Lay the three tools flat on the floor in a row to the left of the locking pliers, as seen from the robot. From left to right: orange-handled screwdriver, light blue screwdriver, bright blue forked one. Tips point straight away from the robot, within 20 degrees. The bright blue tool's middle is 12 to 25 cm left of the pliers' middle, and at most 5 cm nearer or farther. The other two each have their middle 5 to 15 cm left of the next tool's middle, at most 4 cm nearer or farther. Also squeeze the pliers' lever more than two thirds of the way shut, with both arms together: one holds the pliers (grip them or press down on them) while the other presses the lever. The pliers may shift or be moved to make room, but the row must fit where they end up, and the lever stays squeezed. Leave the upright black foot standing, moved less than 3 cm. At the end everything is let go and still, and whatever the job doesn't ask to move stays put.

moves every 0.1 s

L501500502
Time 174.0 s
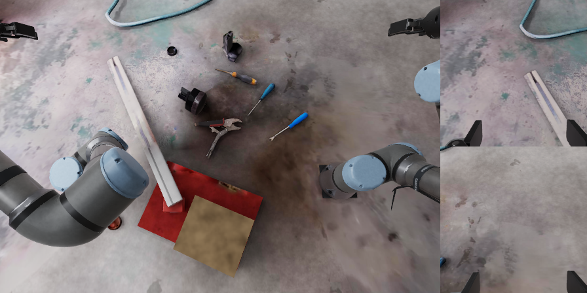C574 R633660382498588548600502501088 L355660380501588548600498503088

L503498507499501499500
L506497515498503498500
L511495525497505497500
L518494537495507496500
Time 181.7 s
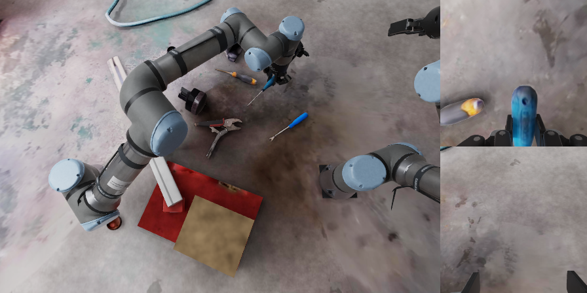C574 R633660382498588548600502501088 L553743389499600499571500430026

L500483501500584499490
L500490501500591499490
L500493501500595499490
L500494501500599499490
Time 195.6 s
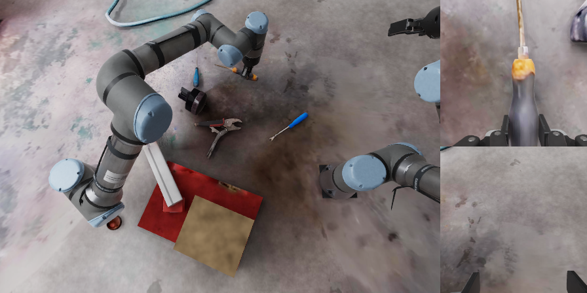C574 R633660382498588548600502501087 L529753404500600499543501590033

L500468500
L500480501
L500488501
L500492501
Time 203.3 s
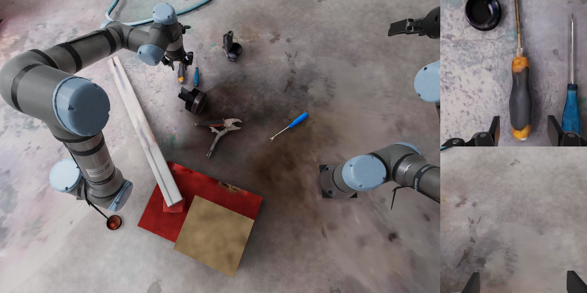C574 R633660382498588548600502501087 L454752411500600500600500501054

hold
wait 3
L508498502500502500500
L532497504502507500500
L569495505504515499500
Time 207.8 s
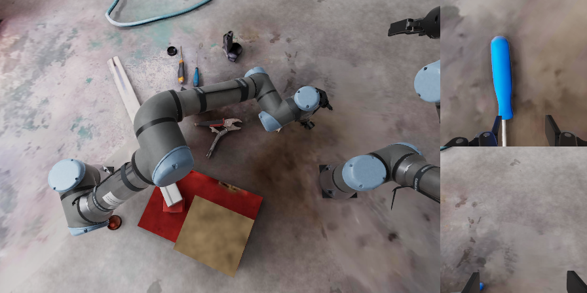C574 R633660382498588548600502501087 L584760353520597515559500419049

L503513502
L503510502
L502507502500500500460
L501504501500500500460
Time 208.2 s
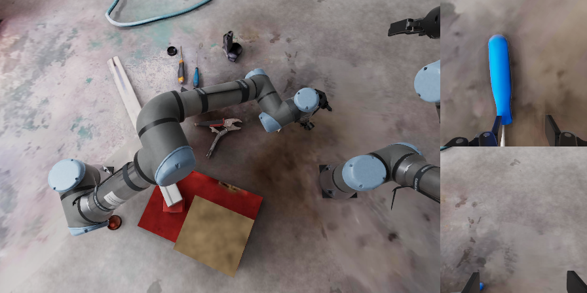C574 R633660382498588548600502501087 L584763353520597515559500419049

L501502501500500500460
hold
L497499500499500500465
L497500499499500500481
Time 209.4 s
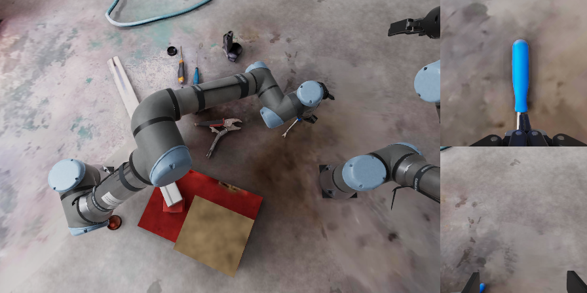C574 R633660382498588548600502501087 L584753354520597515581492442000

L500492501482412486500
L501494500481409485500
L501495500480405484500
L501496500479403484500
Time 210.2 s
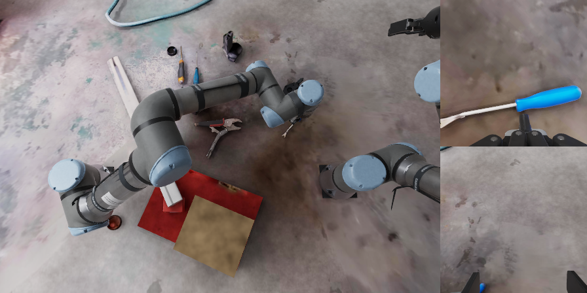C574 R633660382498588548600502501087 L584752354520597515567475570000

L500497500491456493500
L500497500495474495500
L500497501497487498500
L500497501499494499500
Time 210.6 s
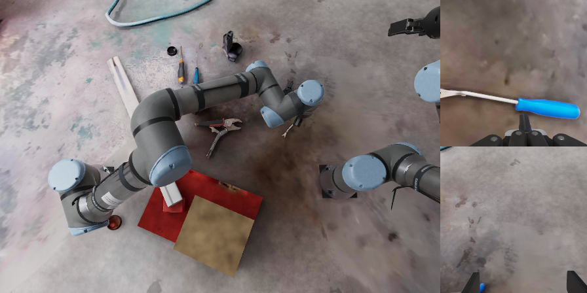C574 R633660382498588548600502501087 L584752354520597515543477587000

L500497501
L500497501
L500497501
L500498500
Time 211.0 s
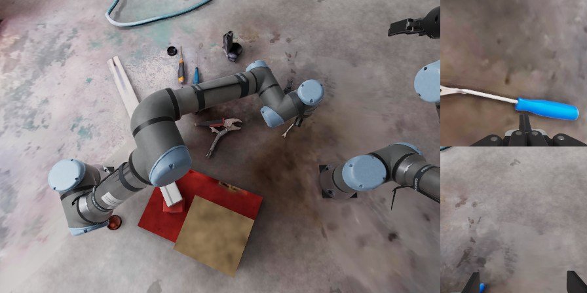C574 R633660382498588548600502501087 L584751354520597515541477588000

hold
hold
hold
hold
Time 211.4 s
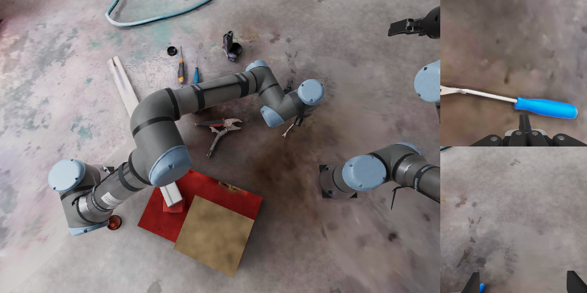C574 R633660382498588548600502501087 L584751354520597515542477588000

hold
L502501502498492499540
L504502505497484497540
L506502507496476496540
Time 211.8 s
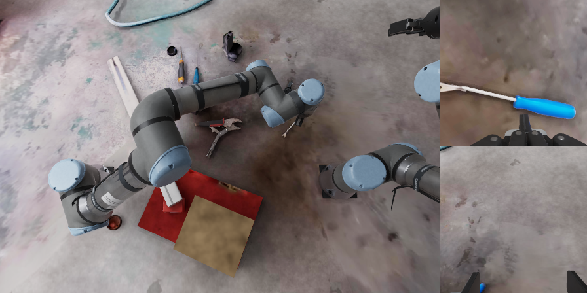C574 R633660382498588548600502501087 L584750354521597516537477590007

L507504509495471496540
L507505510494468495534
L507505510494467495519
L507505511494466495509
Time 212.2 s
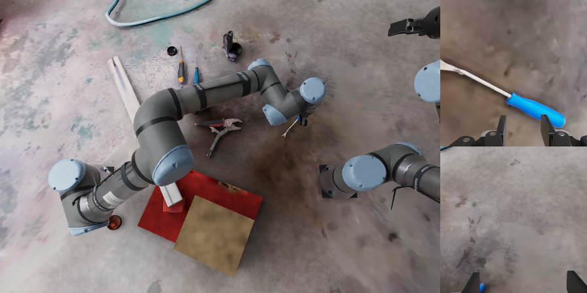C574 R633660382498588548600502501087 L586751356521596517512481597044

L507505511494466495509
L508505511494466495500
L508504510494467495500
L506504508496474497500
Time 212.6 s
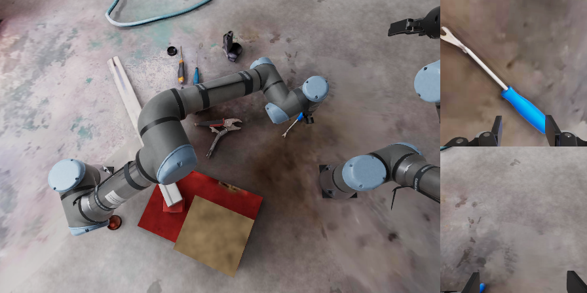C574 R633660382498588548600502501087 L588751359520596518484485598049

L505504507496476497500
L505504507496477497500
L504504506496479497500
L505504506496479497500
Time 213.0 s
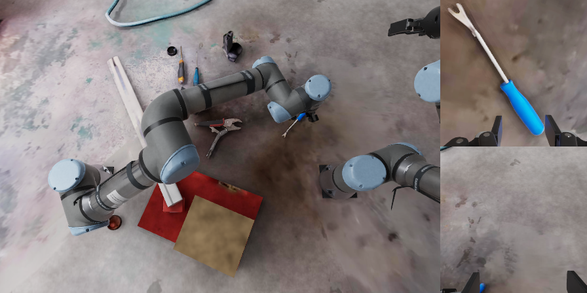C574 R633660382498588548600502501087 L589751360519596519466489593049

L504504506496480497500
L504504506497481498500
L504504506497483498500
L503504505497484498500
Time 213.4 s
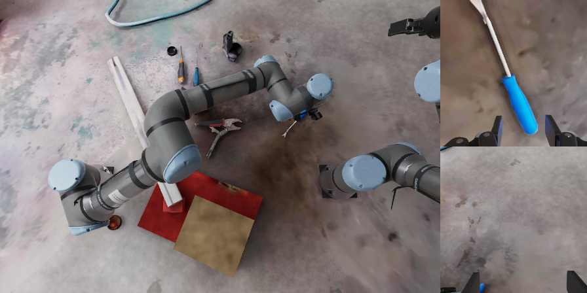C574 R633660382498588548600502501087 L590751362519596519451492587049

L503504505497486498500
L503504504497487498500
L502504504498488499500
L502504504498488499500
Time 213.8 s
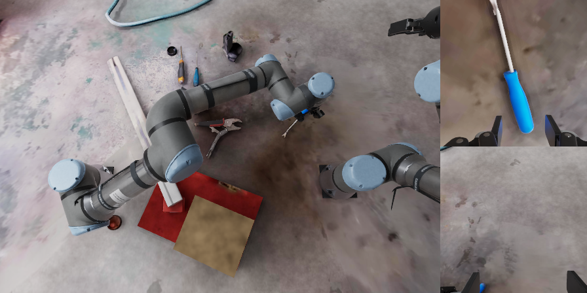C574 R633660382498588548600502501087 L591751363518596519442495581049

L502504503498489499500
L502504503498489499500
L502504503498489499500
L502504503498489499500
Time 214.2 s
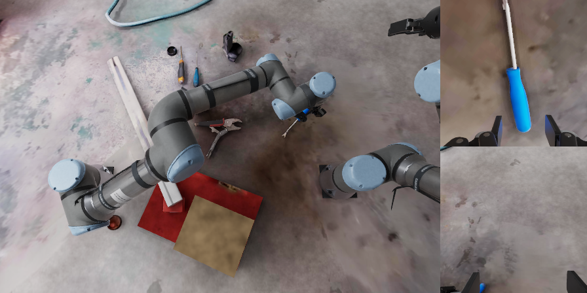C574 R633660382498588548600502501087 L591752363518597519435497576049

L502504504498489499500
L502504504498489498500
L502504504498489498500
L502504503498491499500
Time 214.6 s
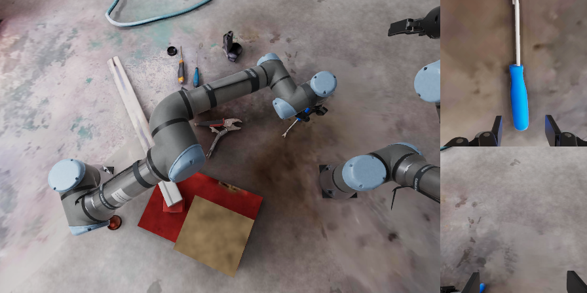C574 R633660382498588548600502501087 L592752364517597519429499570049

L501504502499493499500
L501504501499496500500
L500504501
L500504500
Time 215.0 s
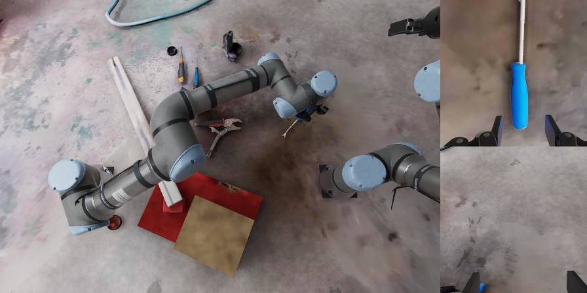C574 R633660382498588548600502501087 L592752365517597520426500567049

L500503500
L500503500
L500502500
hold
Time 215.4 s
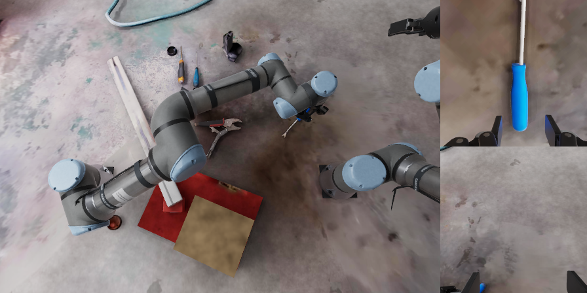C574 R633660382498588548600502501087 L592753365517597519425500566049

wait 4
L501504500
L503508500500499500500
L504510500
L504513501
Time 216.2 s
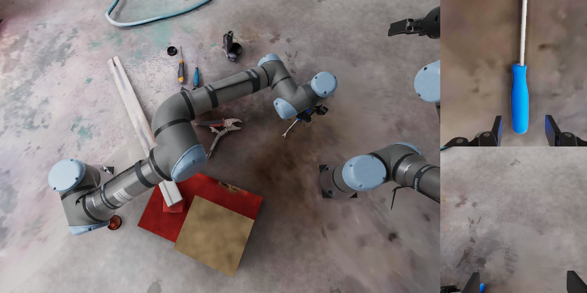C574 R633660382498588548600502501087 L593754365517597519425500566049

L504513501
L503512501
L503511501
L502510501
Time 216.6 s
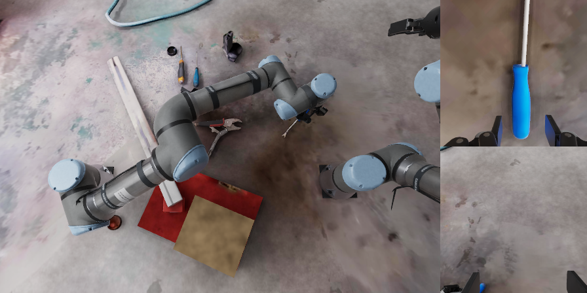C574 R633660382498588548600502501087 L593757365516597519425500566049

L502510501
L502509501
L502508501
L502508501
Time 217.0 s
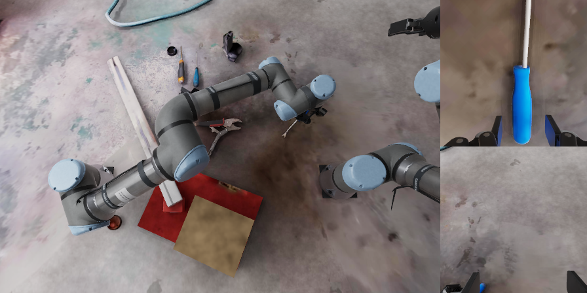C574 R633660382498588548600502501087 L594759366516597519425500566049

L502507501
L502506501
L501506501
L501505501
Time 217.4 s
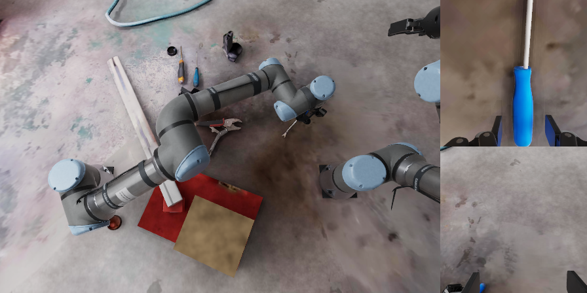C574 R633660382498588548600502501087 L594761366516597519425500566049

L501504501
L501504501
L501504501
L501504502
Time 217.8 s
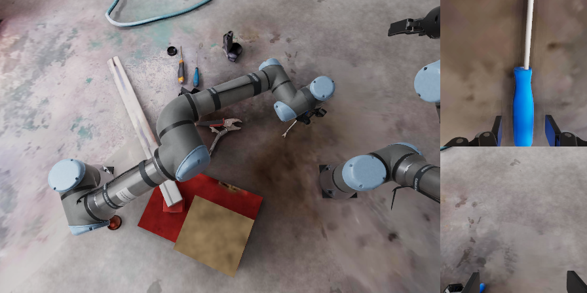C574 R633660382498588548600502501087 L594762366516597519425500566049

L501504502
L501504501
L501504501
L501503501
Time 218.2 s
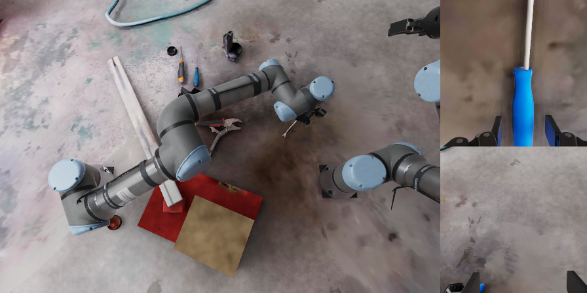C574 R633660382498588548600502501087 L594763366516597519425500566049

L501503501
L501503501
L501503501
L501503501
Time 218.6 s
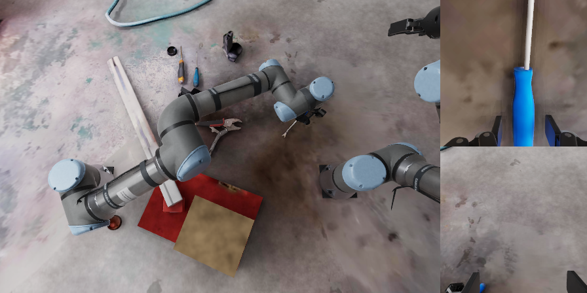C574 R633660382498588548600502501087 L595764366516597519425500566049

L500502501
hold
hold
hold
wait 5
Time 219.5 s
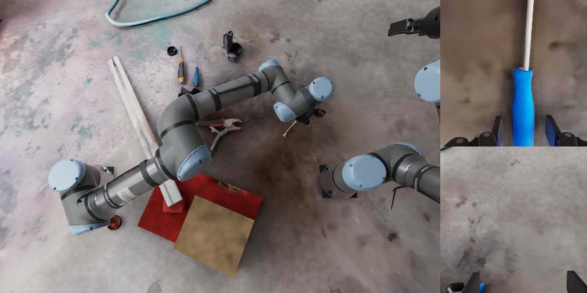C574 R633660382498588548600502501087 L595764367516597519425500566049

L501499500500500500460
L501499500500500500460
L501499500500500500460
hold
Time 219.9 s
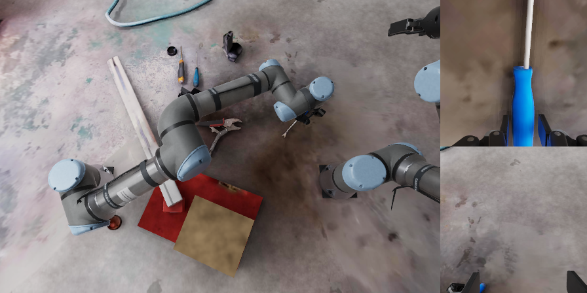C574 R633660382498588548600502501087 L595764367517597519425500566029

L500501499500500500465
L500501499500500500476
L499494499500500500476
L499486499500500500476
L499471499
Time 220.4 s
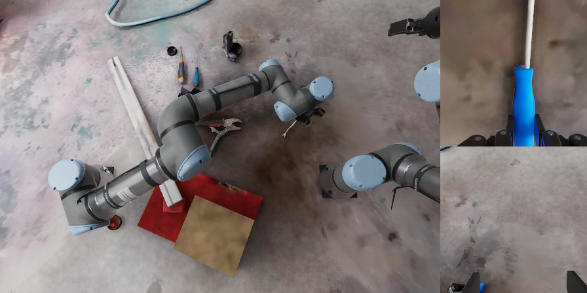C574 R633660382498588548600502501087 L595764367517597519425500566024

L500457500
L501459500504522504490
L501468500508545508490
L501479500512567513490
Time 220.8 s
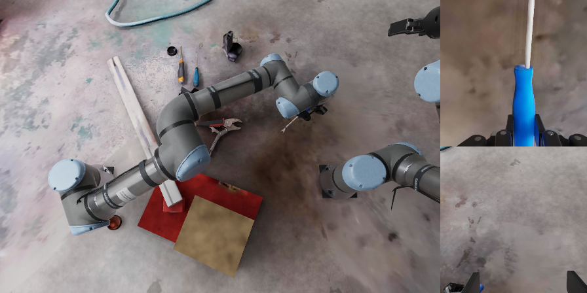C574 R633660382498588548600502501087 L594756367516597519435496576024

L501487500514581516490
L501491500515588517490
L501493500516592518490
L500495500516595519490
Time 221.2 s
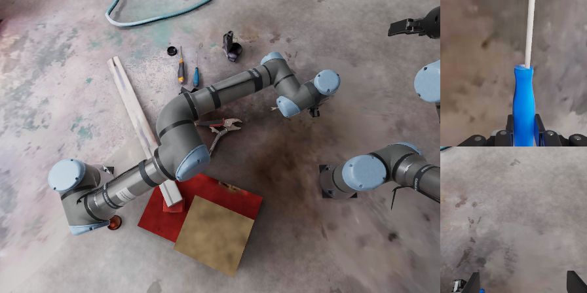C574 R633660382498588548600502501087 L595754367516597519488482598024

L500497499517598519490
L500497499514578515490
L500497499510559511490
L501496499507539507490
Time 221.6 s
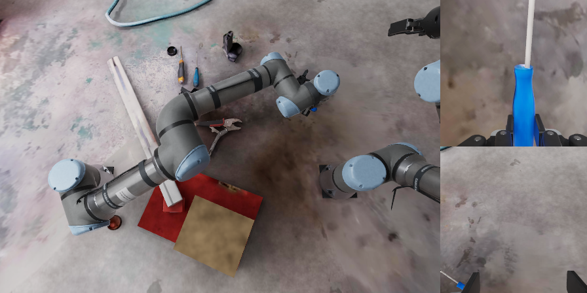C574 R633660382498588548600502501087 L594754367516597519553475581024

L501495499504522504490
L501495500502511502490
L501495500501505501490
L501496500
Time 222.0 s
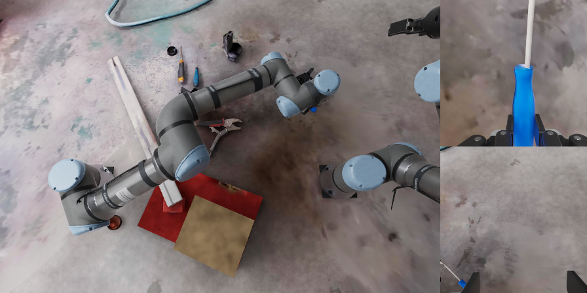C574 R633660382498588548600502501087 L595753367517597520568475569024

L500498500
hold
hold
hold
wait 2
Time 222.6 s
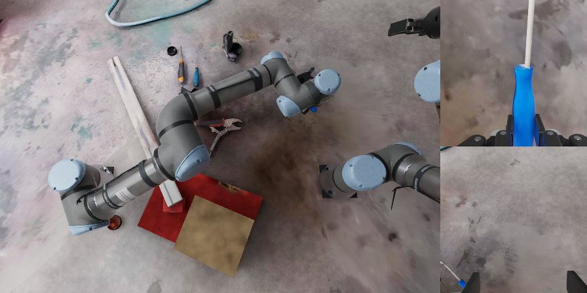C574 R633660382498588548600502501087 L595753367516597520569475568024

L498500502
L491496508499502501490
L481491519499505503490
L467483531498509505490
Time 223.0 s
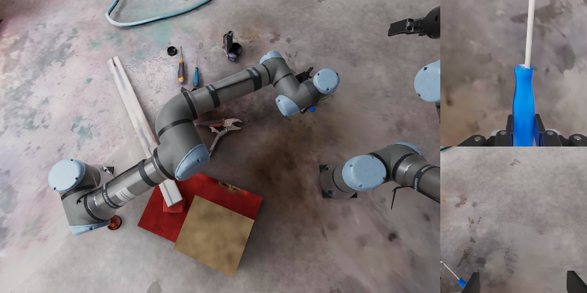C574 R633660382498588548600502501087 L593753368515597519570476568024

L452475542496512507490
L436469551495516509490
L421464557493519510490
L407460560492521511490
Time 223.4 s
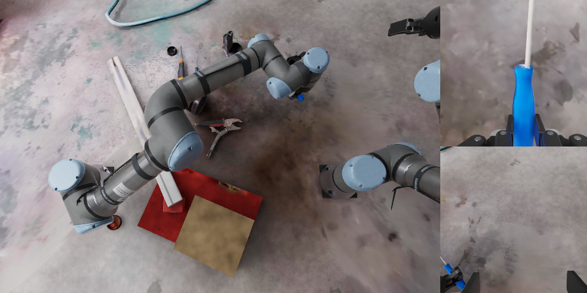C574 R633660382498588548600502501087 L579747380510599513579484559024

L395457559490523510490
L417466544492518508490
L410465541490519507490
L403463536489521506490
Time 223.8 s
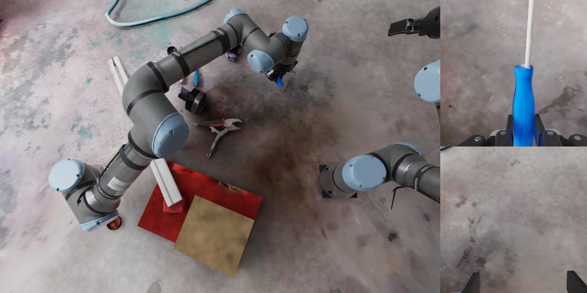C574 R633660382498588548600502501087 L556739392504600505589495546024

L390460534487523505490
L381458529486524503490
L406467520488519502490
L406468513488519500490
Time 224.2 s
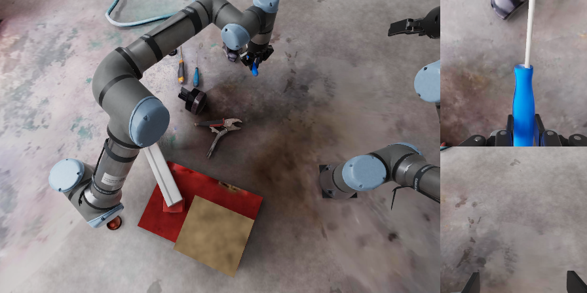C574 R633660382498588548600502501087 L531730399499600493596502529024

L407469507488519499490
L404469502487519498490
L405469497487519497490
L411472493488517496490
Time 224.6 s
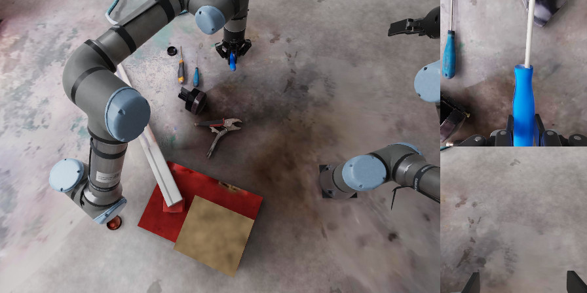C574 R633660382498588548600502501087 L508724401498599483599504514024

L423476491489515495490
L438480490491512495490
L455485492494509496490
L471489494496506497490
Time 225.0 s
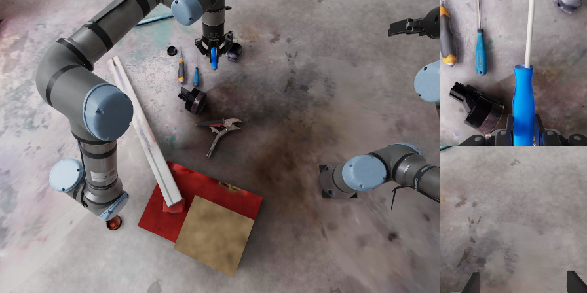C574 R633660382498588548600502501087 L493720399499597476600502504024

L484493497498503498490
L492495498
L496496499
L498497500
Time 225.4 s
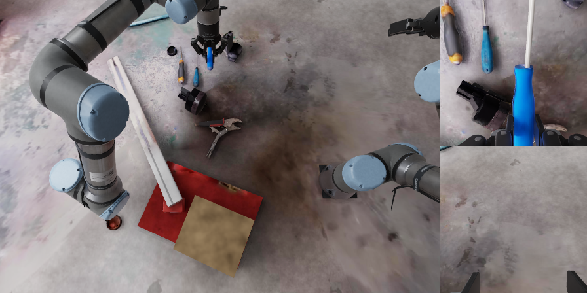C574 R633660382498588548600502501087 L489719398500597474600500501024

L499497500
L499497500
L500498500
hold
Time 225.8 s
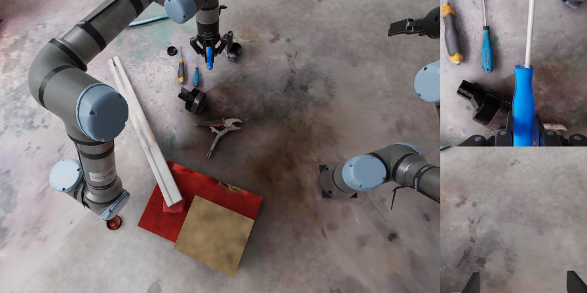C574 R633660382498588548600502501087 L489718398500597474600500501024

hold
L501512502
L503541504
L503578505
L502612503
